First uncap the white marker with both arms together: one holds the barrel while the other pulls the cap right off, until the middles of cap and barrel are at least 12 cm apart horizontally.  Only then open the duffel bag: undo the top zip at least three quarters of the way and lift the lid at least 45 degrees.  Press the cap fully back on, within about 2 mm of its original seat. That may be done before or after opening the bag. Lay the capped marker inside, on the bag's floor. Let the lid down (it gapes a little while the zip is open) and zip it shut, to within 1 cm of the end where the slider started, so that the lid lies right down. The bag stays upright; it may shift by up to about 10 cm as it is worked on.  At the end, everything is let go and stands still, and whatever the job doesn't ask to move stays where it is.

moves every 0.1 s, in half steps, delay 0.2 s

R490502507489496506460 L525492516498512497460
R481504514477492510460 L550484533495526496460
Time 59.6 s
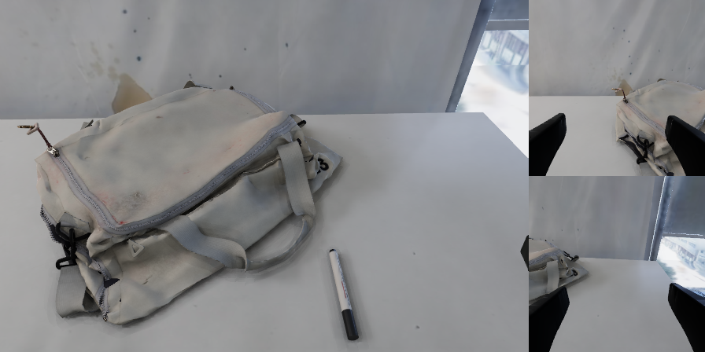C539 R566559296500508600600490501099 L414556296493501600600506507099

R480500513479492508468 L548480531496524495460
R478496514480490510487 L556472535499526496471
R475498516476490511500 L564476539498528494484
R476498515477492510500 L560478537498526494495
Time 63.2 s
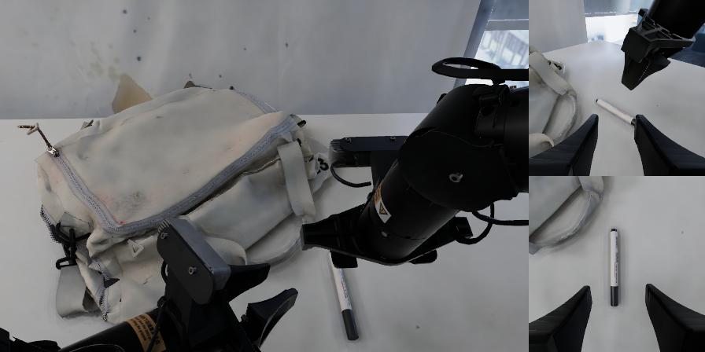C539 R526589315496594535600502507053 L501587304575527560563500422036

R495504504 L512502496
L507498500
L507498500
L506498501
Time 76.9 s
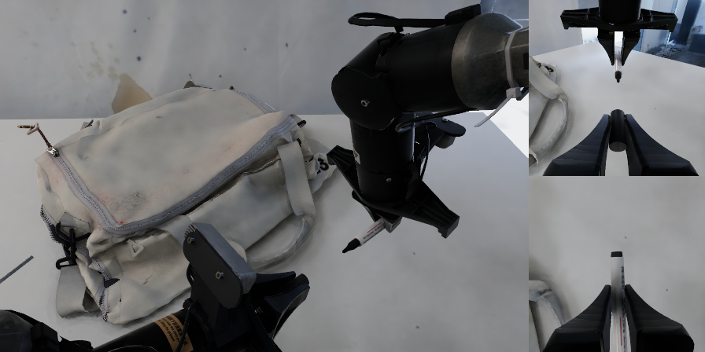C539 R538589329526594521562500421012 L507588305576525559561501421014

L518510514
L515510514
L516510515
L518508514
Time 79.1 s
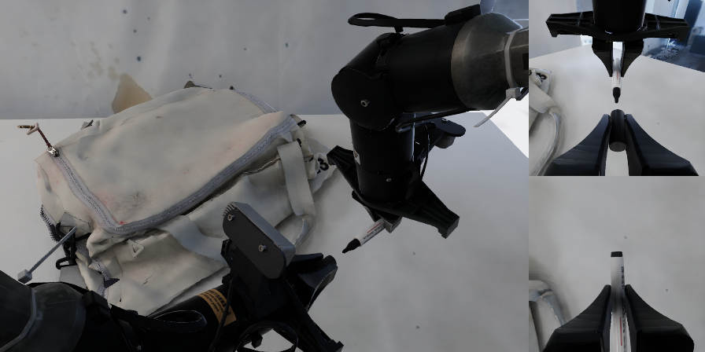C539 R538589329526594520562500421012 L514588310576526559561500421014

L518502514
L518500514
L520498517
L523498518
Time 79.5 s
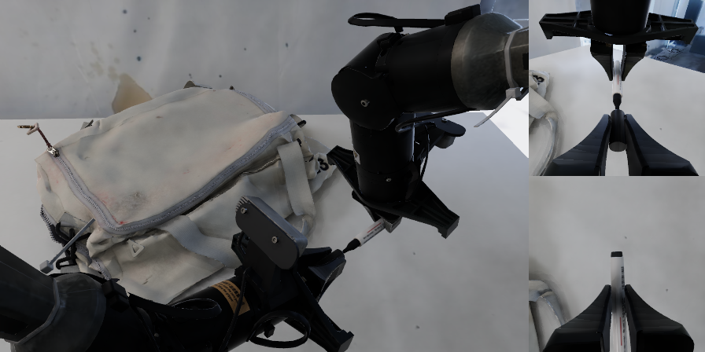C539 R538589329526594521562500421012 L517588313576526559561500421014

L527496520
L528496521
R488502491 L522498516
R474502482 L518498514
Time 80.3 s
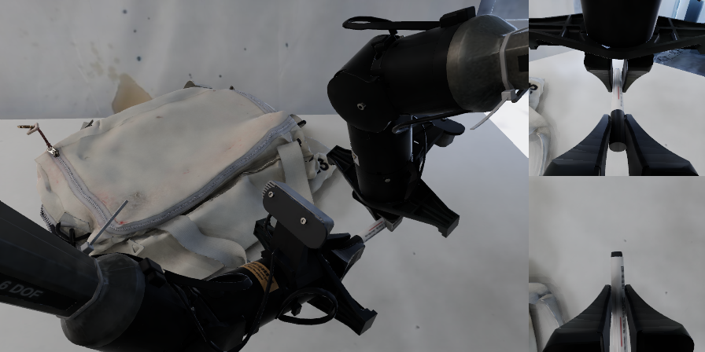C539 R539588329529593522562499421012 L524588317576526559561500421014

R453506468499498508490 L512498509
R453504468498498511490 L510496510
R452504469497498512490 L510494510
R452504469495498514490 L510494510
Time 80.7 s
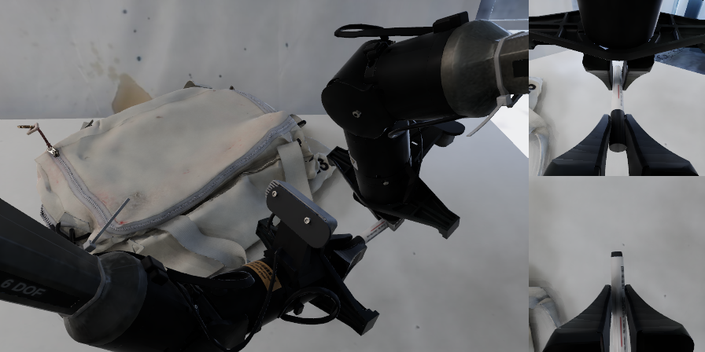C539 R539588329533592524561499421012 L524588317576527559561501421014

R462504476494498512490 L506494508
R470504483494498512490 L504496505
R475504486494496512490 L500496503
R473504488494498512490 L501496504
R477504490496498511490 L500496503
R481502494496498511490 L497496502
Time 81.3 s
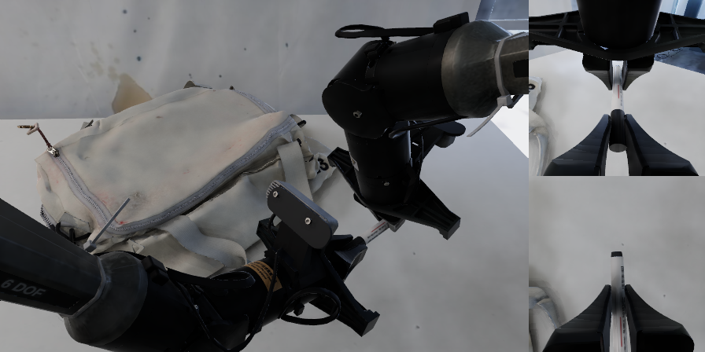C539 R539588329532592523561498421012 L524588317576527559561501420014

R486502498496498511490 L496498501
R490502500497498510490 L494498499
R495502504499498508490 L492498499
R495500504499498508490 L492498499
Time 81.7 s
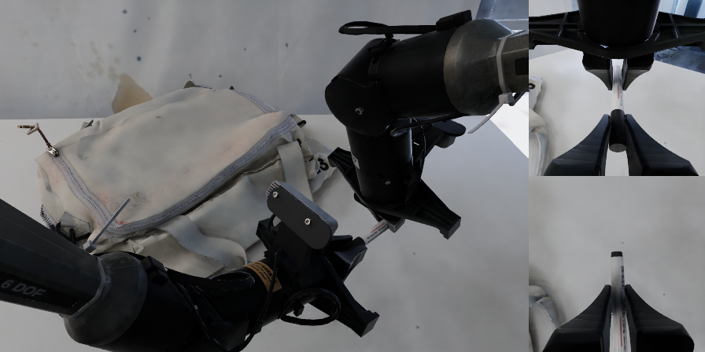C539 R539589328531593522561498421012 L524588317576527559561501420014

R494500502500498507490 L494496499
R494498502 L494496499
R494498502 L496496501
R496498501 L496496501
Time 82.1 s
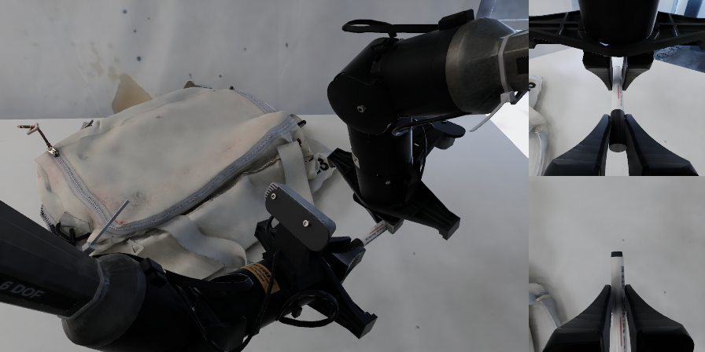C539 R539589328529593521561498421012 L524589317576527559561501421014

R496498501 L496494501
R496498501 L496494501
R496498501 L496494501
R496498501 L496494501
L497494500
L497494500
L499494498
L500494500
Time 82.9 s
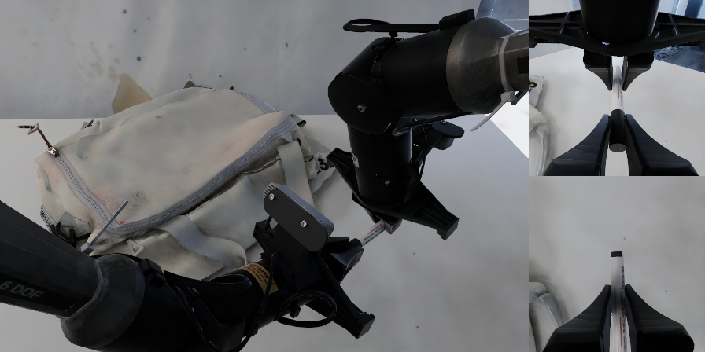C539 R538589328528594521562499421012 L523589317576527559561501421014

L500496500
L499496498
L500496497
hold
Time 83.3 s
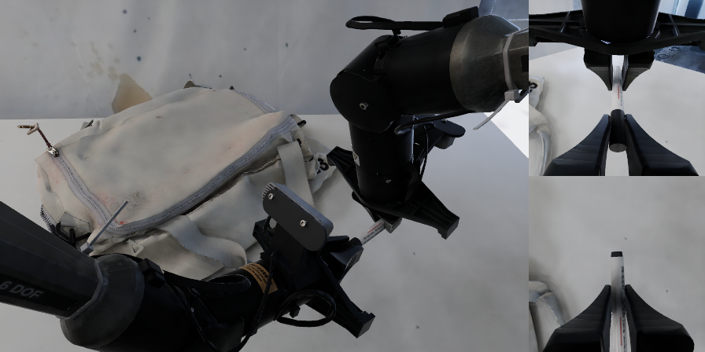C539 R538589329527594521562500421012 L523589317576527559561501421014

hold
hold
hold
L500498500500500497523
L498498501499500498523
L500498500499500498517
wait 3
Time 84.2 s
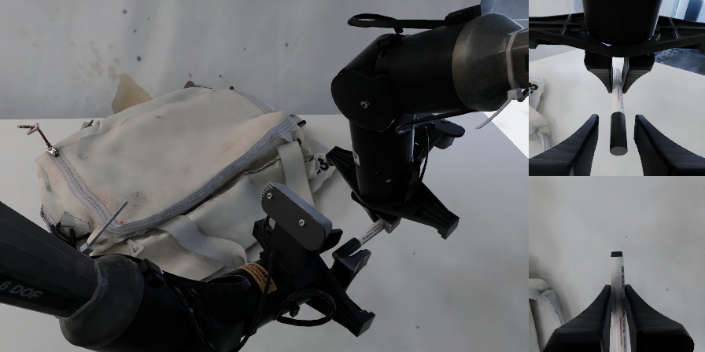C539 R538589328526594521562500422012 L523588317576525559561501421036

hold
hold
hold
hold
hold
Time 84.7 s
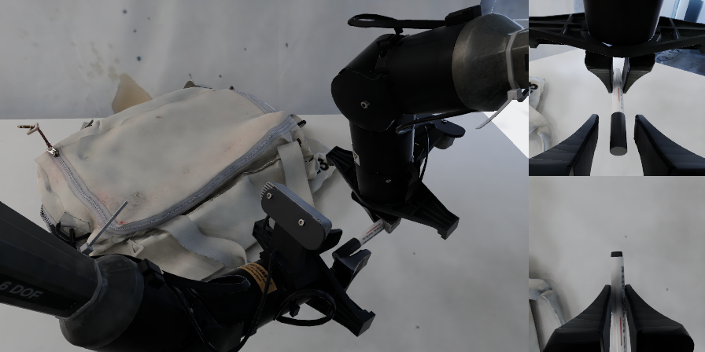C539 R538589328526594521562500421012 L523588317576525559561500421036

L482502486
L464502472
R513508520499486498490 L452500463
R527516540499472498490 L450494460
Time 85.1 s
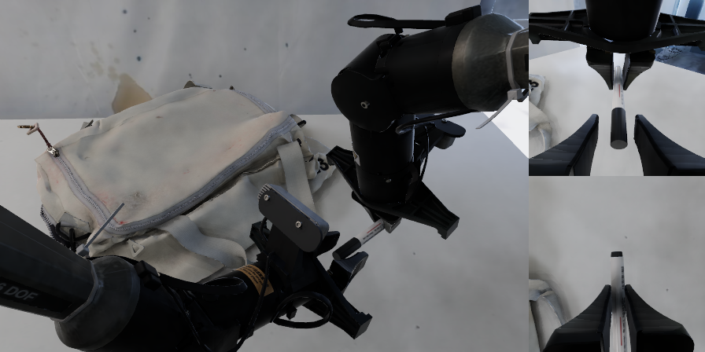C539 R538589328526594521562500421012 L521589316576527559561500421036

R536520551499464498490 L448476491495492496500
R537522550499464498490 L447462522488484497500
R532518543499468498490 L450458540484480499500
R530518543499470498490 L439464546478478501500
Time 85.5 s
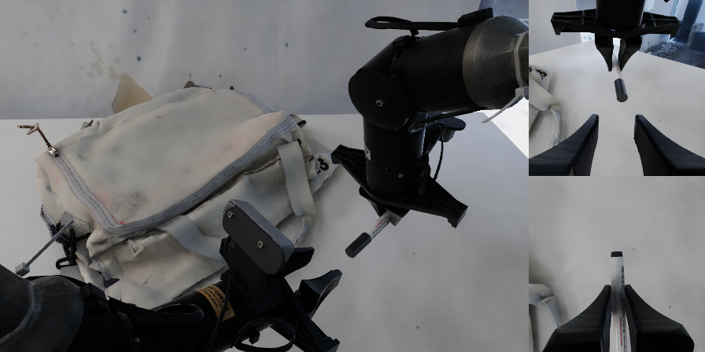C539 R542590334523594524572501430012 L513587311576528559562499421036

R530518543499468498490 L432466543477476502500
R527518540500472500490 L435468536477478500500
R526516541500470500490 L432468529477478500500
R527516542501470502490 L428468524474478499500
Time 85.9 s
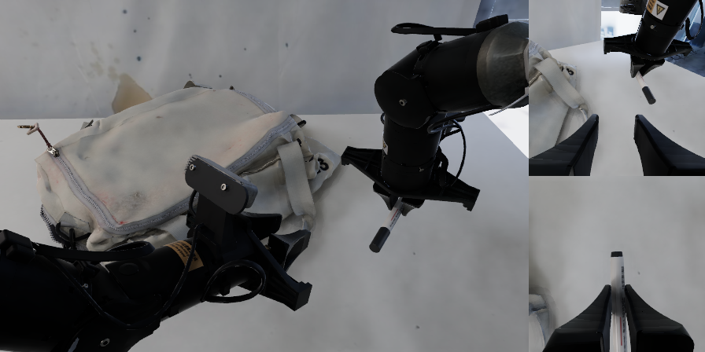C539 R547593341520594528583499444012 L503580318568534565571492430036

R524516542500472503490 L432470519476480501500
R525514544500472503490 L428472511474478499500
R524512549501470502490 L426468505475478496500
R523508548503472500490 L430466503476480495500
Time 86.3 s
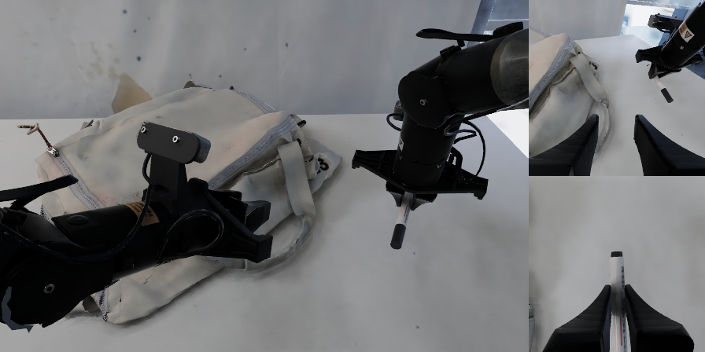C539 R552596346515594530591498458012 L492574322561542568578483440036

R524508549504472502490 L428466494476480495500
R526508551504472502490 L425466486476480495500
R524508549502472503490 L431466484478482497500
R528510557504468502490 L430468490475478494500
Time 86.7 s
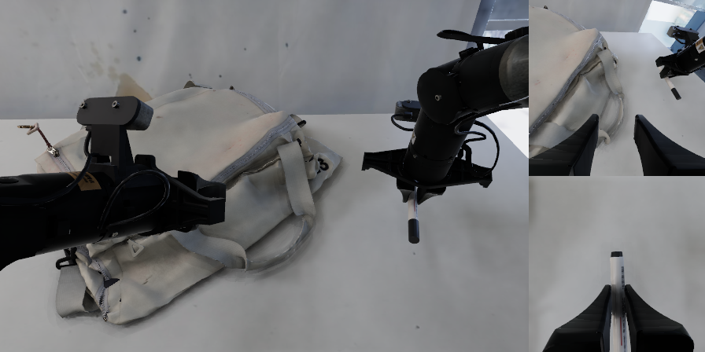C539 R556599353510595531597498474012 L480568322554549568584474453036

R532512563504462502490 L428468497473474490500
R532520559504466502490 L436474518473468488500
R527528552504470502490 L446480535475466486500
R515540536504482502490 L453486550476464485500
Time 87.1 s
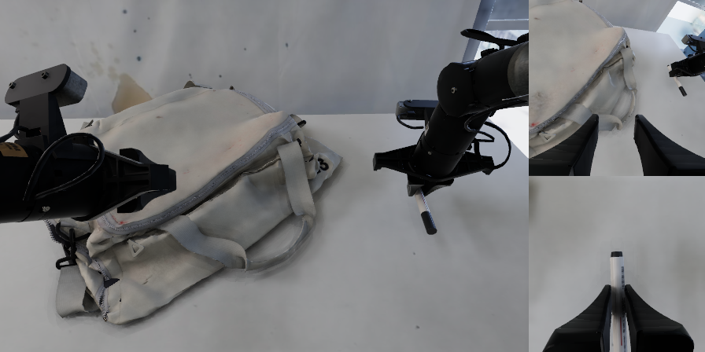C539 R561602360504595531600498493012 L467563321546557568589466468036

R506550525504492502490 L453492560479464488500
R503546518505498504490 L451498562477464490500
R502540513 L448500561477464490500
R503526508 L443500558480464490500
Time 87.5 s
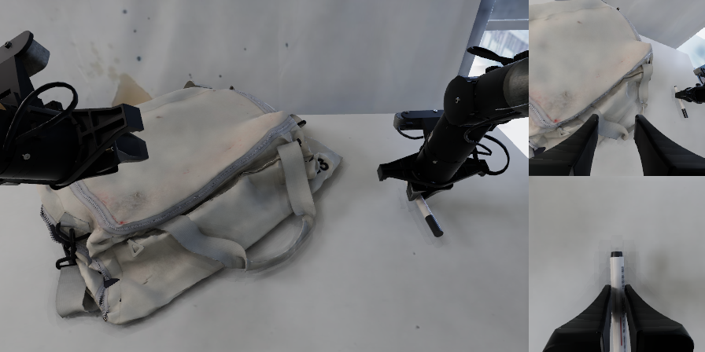C539 R563610365500595531600499504012 L459560329537562569589456493036

R503512508 L442500556482464489500
R503502508501502502525 L438502554482462489500
R504500505501502502525 L437502552482462489500
R504500505501502502518 L432502549482462489500
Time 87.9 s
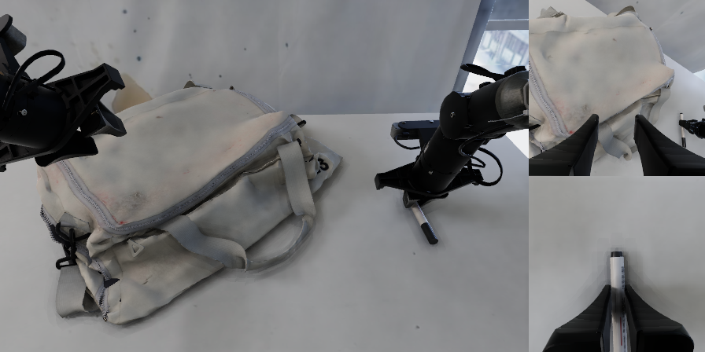C539 R563614365499595532600499504015 L449560338526568569585450517036

R504502505 L429502546483462488500
R501472504 L431504542484464489500
R501440504 L435504536486468491500
R501430504 L449504528488474494500
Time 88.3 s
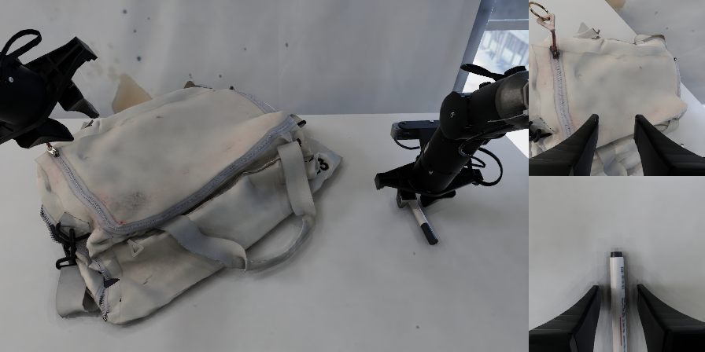C539 R563614365499595532600499504035 L438560346516573567575447540036

R483418508505504506465 L448504524490474493500
R465418506507504510465 L444504525490472493500
R458428504506504511480 L447506522490476493500
R444432505506504515500 L447506520491476494500
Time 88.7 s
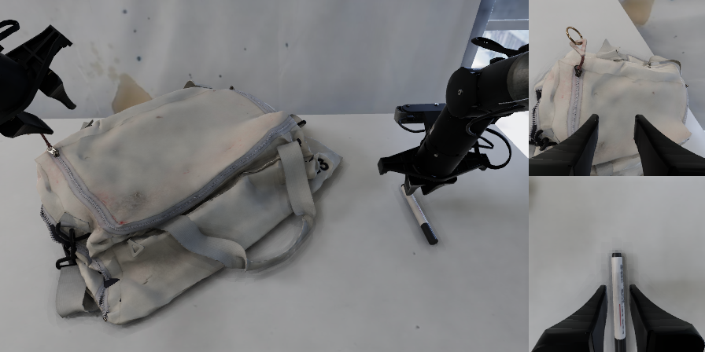C539 R562605365499595532600500503011 L429560351509576564564446555036

R432434506506506518500 L446506518491476494500
R424432505506508518500 L444504519492474493500
R421430504507508520500 L442504519491474492500
R421430504509506518500 L442506516490474493500
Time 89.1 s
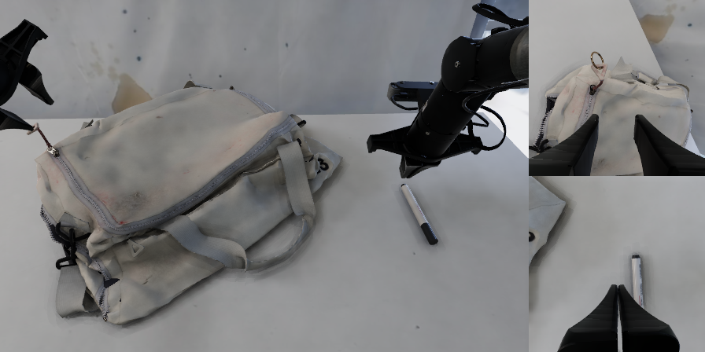C539 R554596365495594534600505501000 L421561354503579562553446566036

R422430503509506518500 L441506514490474493500
R422430503507506520500 L462506509492482496500
R422430503507506520500 L479504506496492498500
R422430503507506520500 L492502503
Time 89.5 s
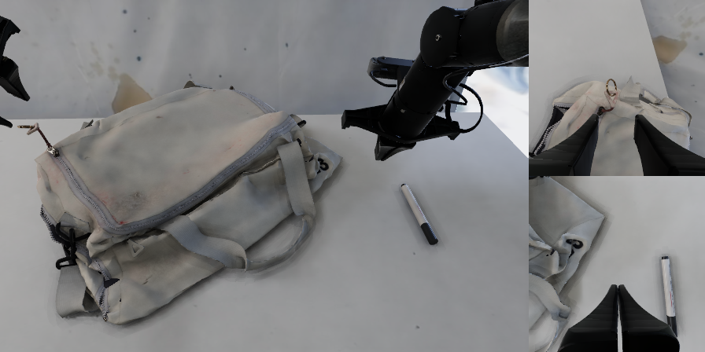C539 R542587366489592538599513498000 L412561356497581558539447575036

R421434504507506520500 L495502504
R416436505507506520500 L497502502
R419440506506506518500 L497502502
R417458512506506518500 L498502504
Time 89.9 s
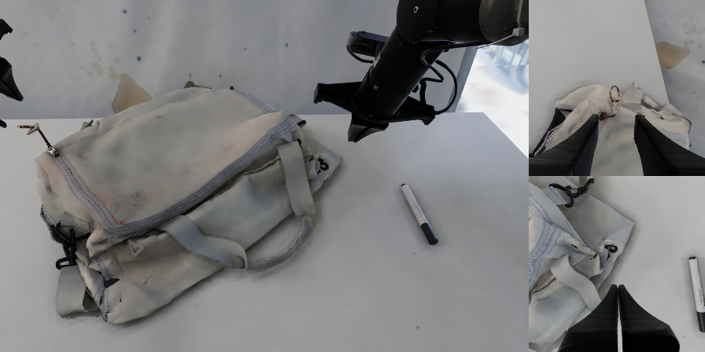C539 R531578366482589541598521496000 L410561357496582558537447577036

R414474519505506516500
R415490524504504515500
R415498526504504515500
R414500529504504515500
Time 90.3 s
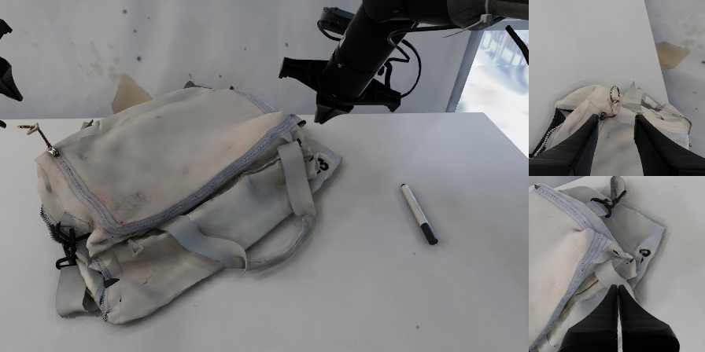C539 R517572369476586545595530493000 L410561357496582558537447577036

R416498531505504514500
R414496532505504514500
R414496532505504514500
R416496531505504514500
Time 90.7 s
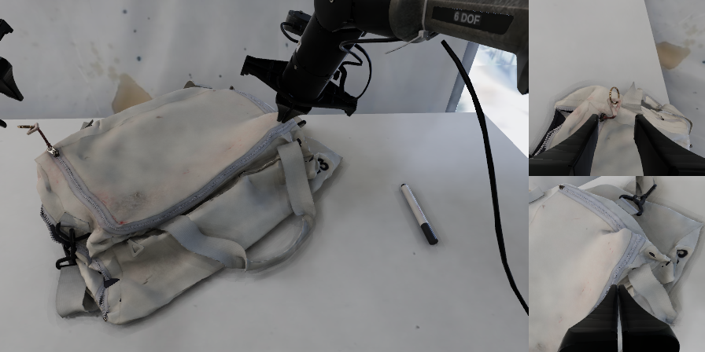C539 R503574373472584546593536491000 L410562357496582557537448577036

R416498528505504514500
R415498526504504512500
R418498524504504512500
R427504520506504511500
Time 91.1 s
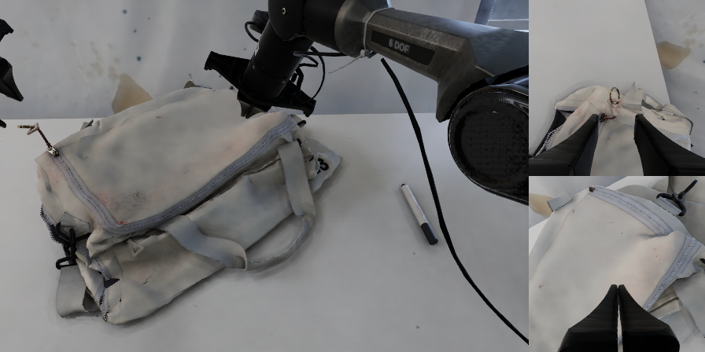C539 R489575378467580550590543490000 L410562357496582557538448577036

R440510517506502511500
R451510514506502511500
R464506512506502508500
R480508510504502505500
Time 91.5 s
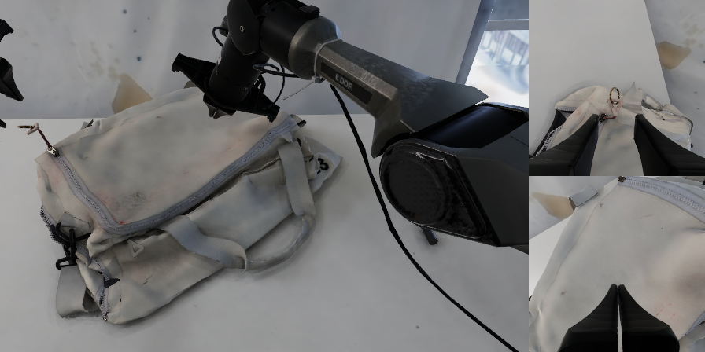C539 R477577381464577552587548489000 L410562357496582557538448577036

R486508508
R490506507
R490506507
R491510504501498502500
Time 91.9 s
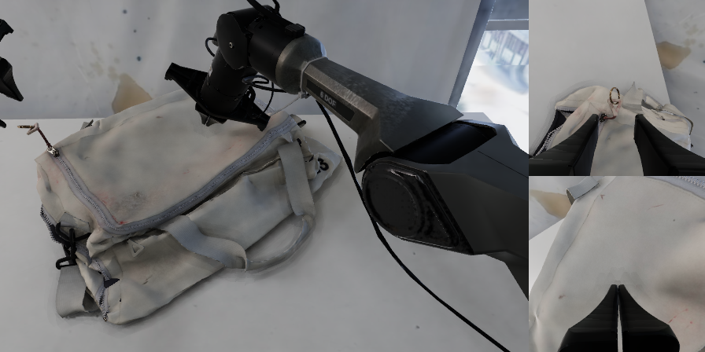C539 R474581382464577553586549488000 L410562357496582557538448577036

R492510503
R492512503
R493504500
R493498500
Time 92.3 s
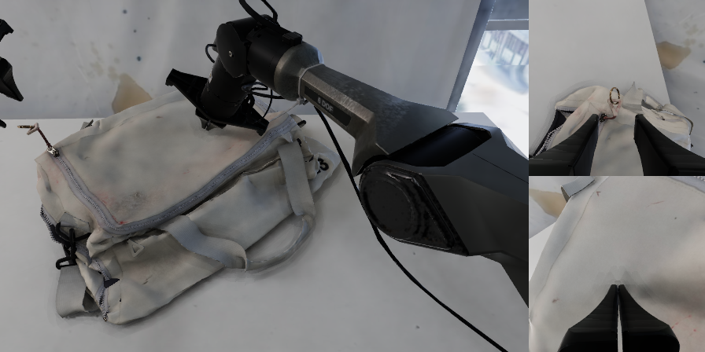C539 R474583382464577553586549488000 L410562357496582557538448577036

R493496500
R492490503
R491490502
R493490500
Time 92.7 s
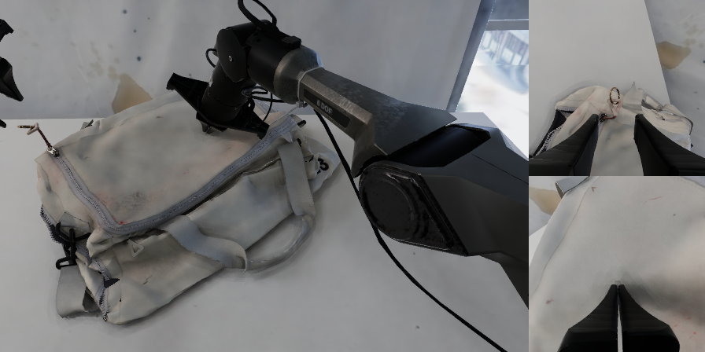C539 R474585382464577552586549488000 L410562357496582557538448577036

R493490500
R494490502
R493490500
R493490500
R493490500
R493490500
R493490500
R493490500
R492496503 L496524515500498500500
R492504503 L494550532500496500500
R493504500 L496544531
R494510499 L497542530503496498500
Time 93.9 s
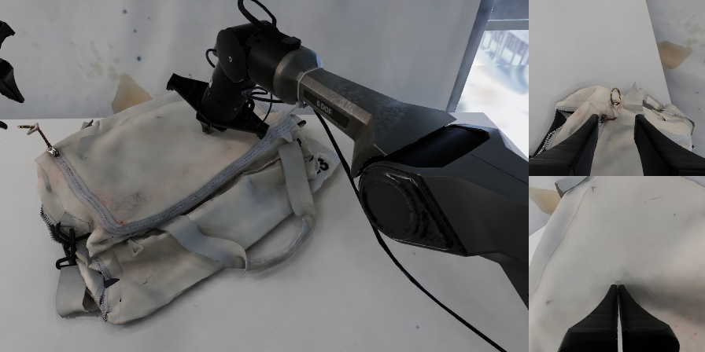C539 R474585382464577552586549488000 L409564358496582557537449577036

R496516495 L497542530
R496520495 L498544531
R496522495 L500544530
R498524494 L502528519
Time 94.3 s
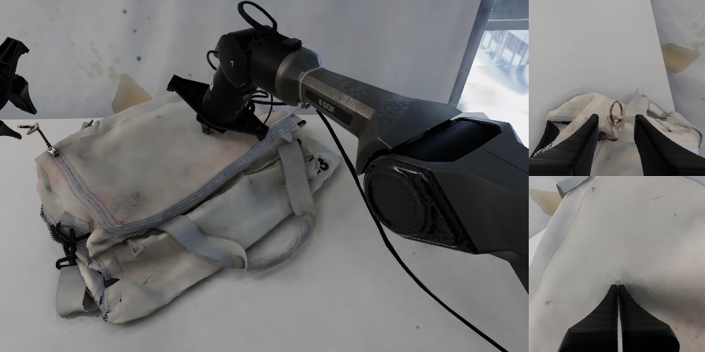C539 R474585383463576554586550489000 L408571363495582557536448578036

R498526494 L503512510
R498522494 L504502505502498499464
R499520496495498496500 L505500504502498499464
R498524494495498496500 L505500504502498499479
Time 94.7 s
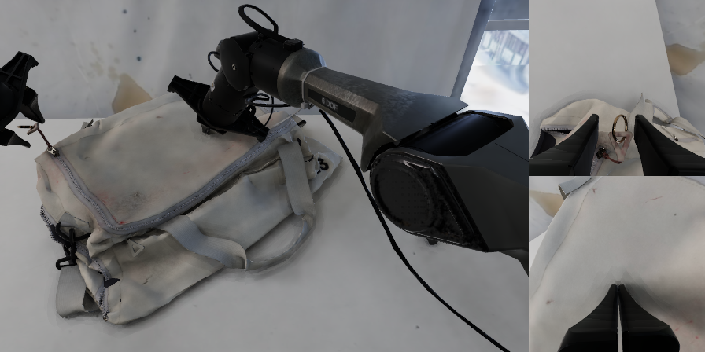C539 R474585382462574555585551489000 L408576366495583556536449578029

R498526494495498496500 L504498505502500499479
R499522496 L502498503503500500479
R499520496 L504498502
R499522496 L511488492
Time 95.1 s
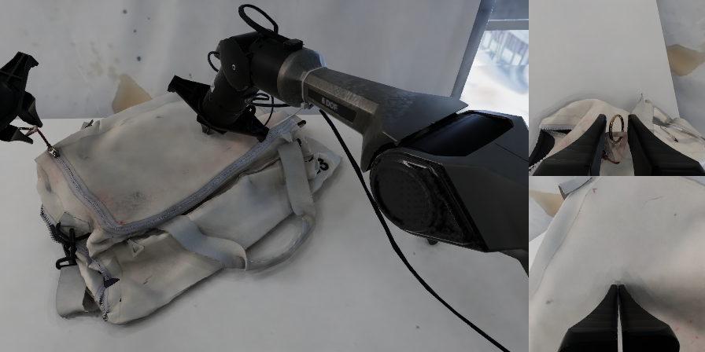C539 R474585382462574555585551489000 L408576366495583556535449578022

R498526494 L520478480
R498524494 L526470471
R499520496 L528468464
R499522496 L528474461
R498526494 L530480460
R498522494 L533486460
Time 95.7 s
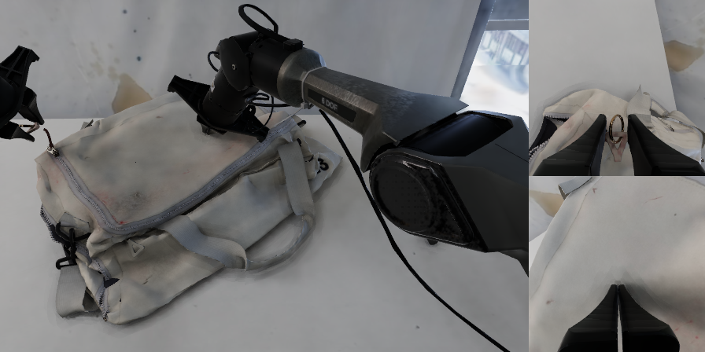C539 R474585382462574555585551489000 L412573362496583556535448578022

R499520496 L536490461
R499522496 L542508459
R499522496 L546524458506504501490
R499522496 L550536457507506502490
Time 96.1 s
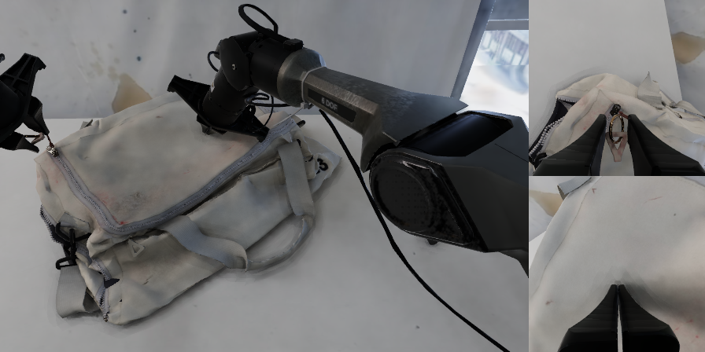C539 R474585382462575555585551489000 L417573355495584554535450580022

R499524496 L544542459505516506490
R499526496 L540544463506524511490
R499524496 L537536462505532516490
R498520497 L539528458506538518490
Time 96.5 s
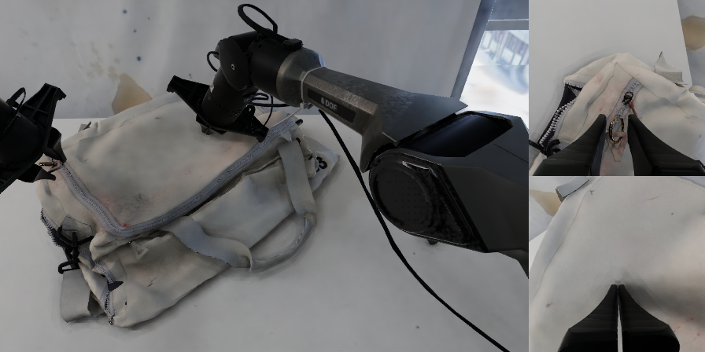C539 R474585382462575555585551489000 L423580347496583555539451578022

R499524496 L539518458504542519490
R499526496 L540514460504544519490
R499524496 L542510463504544519490
R499520496 L545510466504544519490
